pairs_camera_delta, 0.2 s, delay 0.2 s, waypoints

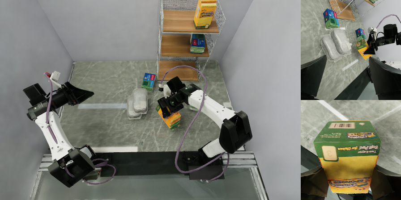R 102 72 917, -38 33 86, 78 -39 49, 66. L -295 -31 760, 66 -53 53, 60 -3 -80, 84. Camera 951, 1 -51 -86

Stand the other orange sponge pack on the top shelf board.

R: position x=-25 y=-40 z=-18 rotation rx=-4.8 ry=-10.2 rz=+22.1 grip=-16 | L: position x=+1 y=+0 z=+0 rotation rx=+0.2 ry=-0.3 rz=+0.6 grip=+1
